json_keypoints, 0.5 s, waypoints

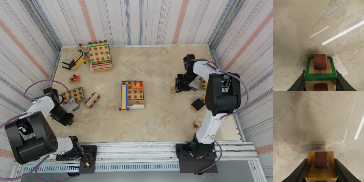R 354 -254 36, 2 25 -97, -100 0 -1, 31. L 165 379 23, -4 0 -100, -50 -87 2, 31. Camera -113 -6 845, 49 0 -87, -2 -100 -1
{"right": {"points": [352.2, -283.8, 152.5, 379.5, -254.4, 36.6, 328.6, -254.2, 35.8]}, "left": {"points": [170.3, 378.9, 143.1, 152.4, 356.9, 23.8, 177.8, 401.0, 22.7]}}

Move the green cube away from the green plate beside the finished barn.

{"right": {"points": [354.8, -282.8, 136.4, 365.3, -252.1, 20.4, 345.3, -252.2, 20.3]}, "left": {"points": [173.0, 379.0, 141.2, 166.0, 371.1, 21.3, 176.0, 388.5, 21.2]}}
